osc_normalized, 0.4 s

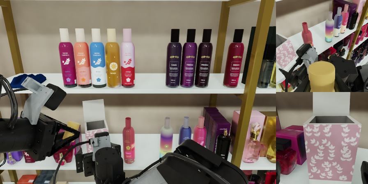R 427 134 107, 93 38 2, 38 -93 -2, 97. L 239 141 283, 72 -59 -37, -63 -77 0, 25. Camera -124 -7 498, 95 -1 -32, -1 -100 0

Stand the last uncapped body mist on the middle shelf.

[0.087, 0.027, -0.019, -0.008, 0.002, 0.008, -1.00, 0.000, 0.000, 0.000, 0.000, 0.000, 0.000, 1.00]
